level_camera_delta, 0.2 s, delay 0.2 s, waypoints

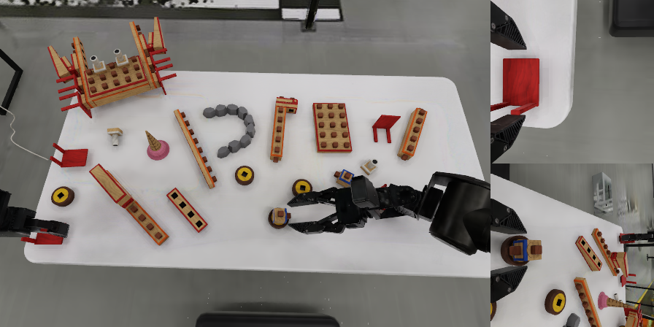R 115 685 155, -85 53 1, 1 0 100, 45. L -482 719 117, 0 100 0, -100 0 0, 85. Camera 740, 0 92 39, 100 0 0

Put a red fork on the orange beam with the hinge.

R500500500499500499501 L500513501
